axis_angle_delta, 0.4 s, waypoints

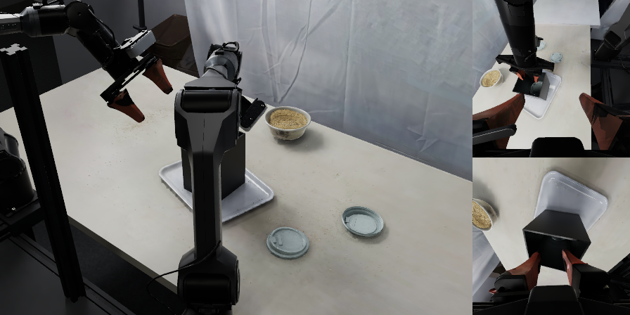R 339 -24 160, 17 27 -95, -97 -12 -21, 42. L 224 51 267, 22 -66 -72, -97 -21 -10, 99. Camera -454 -725 834, 63 52 -57, 63 -78 -1

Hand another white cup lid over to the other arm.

right position: 0.6 -5.0 3.7; rotation: -0.18 -0.69 0.71 14.3; gripper: 6.0
left position: 0.0 0.0 0.0; gripper: 10.0
